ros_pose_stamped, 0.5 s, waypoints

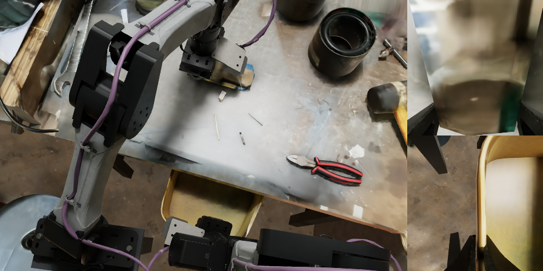R 48 14 -66, 23 33 -91, 97 -16 19, 4. L 421 60 17, 2 7 -100, -99 15 -1, 65. Camera 33 2 785, 27 4 -96, 13 -99 0
right_pose: {position: {x: 0.0480, y: 0.0141, z: -0.0658}, orientation: {x: -0.736, y: -0.645, z: -0.201, w: 0.048}}
right_gripper: {position: 0.0045}
left_pose: {position: {x: 0.4207, y: 0.0603, z: 0.0173}, orientation: {x: -0.650, y: 0.759, z: 0.019, w: 0.029}}
left_gripper: {position: 0.0646}

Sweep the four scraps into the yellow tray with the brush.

right_pose: {position: {x: 0.0474, y: 0.0039, z: -0.0708}, orientation: {x: -0.728, y: -0.658, z: -0.188, w: 0.049}}
right_gripper: {position: 0.0000}
left_pose: {position: {x: 0.4206, y: 0.0601, z: 0.0155}, orientation: {x: -0.650, y: 0.759, z: 0.019, w: 0.029}}
left_gripper: {position: 0.0237}
